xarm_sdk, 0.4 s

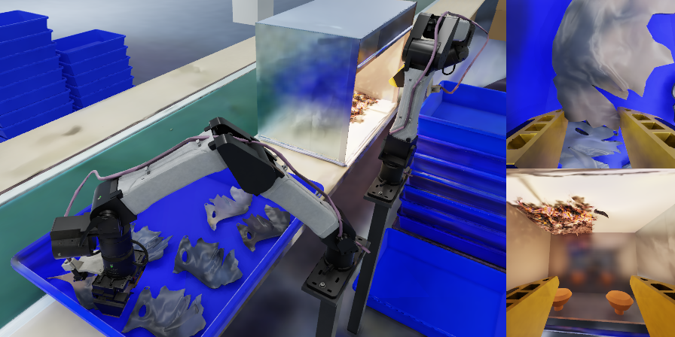R 103 -469 230, 83 -2 -55, 0 100 -4, 94. L 324 531 31, 7 6 -100, 41 -91 -3, 62. Camera -174 795 686, 46 -68 -56, -83 -56 -1
right.set_servo_cartesian([102.8, -469.3, 229.6, -175.9, 56.2, -176.8])
right.set_gripper_position(849)
left.set_servo_cartesian([323.9, 530.9, 31.5, -178.5, -4.9, 24.4])
left.set_gripper_position(559)

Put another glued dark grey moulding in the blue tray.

right.set_servo_cartesian([102.8, -469.3, 229.7, -175.8, 56.2, -176.7])
right.set_gripper_position(850)
left.set_servo_cartesian([326.4, 524.3, 18.3, -180.8, -4.8, 24.0])
left.set_gripper_position(684)
